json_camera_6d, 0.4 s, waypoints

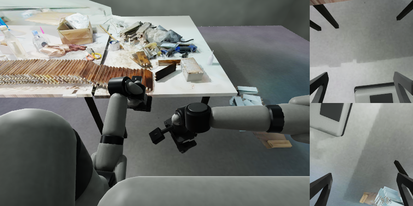R 91 151 603, 4 71 70, -37 -65 67, 89. L -78 16 697, 6 28 96, 99 7 -8, 89. Base. Camera 595, -1 -70 -71
{"right": {"position": [0.091, 0.151, 0.603], "rotation": [-0.929, 0.283, -0.238, -0.368, -0.646, 0.669], "gripper": 0.089}, "left": {"position": [-0.078, 0.016, 0.697], "rotation": [0.090, -0.959, 0.270, 0.994, 0.069, -0.084], "gripper": 0.089}, "base": [0.000, 0.000, 0.000]}

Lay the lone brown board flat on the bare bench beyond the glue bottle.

{"right": {"position": [0.077, 0.121, 0.563], "rotation": [-0.902, 0.352, -0.251, -0.426, -0.629, 0.650], "gripper": 0.089}, "left": {"position": [-0.079, -0.020, 0.669], "rotation": [0.093, -0.955, 0.281, 0.994, 0.074, -0.079], "gripper": 0.089}, "base": [0.000, 0.000, 0.000]}
